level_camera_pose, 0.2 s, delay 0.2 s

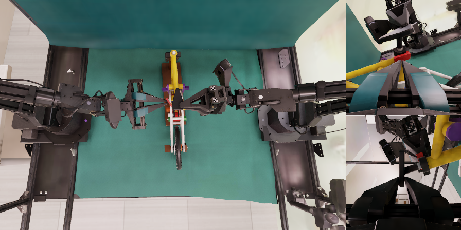R 38 480 136, -99 -3 -12, -3 100 0, 8. L -19 520 158, 100 1 6, 5 39 -92, 0. Camera 793, 2 97 22, 100 -2 0
R510620284401497488497600500008 L495630289600501506505539408000

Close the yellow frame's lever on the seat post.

R510620284401498488497600500000 L497628291600499507506539408000
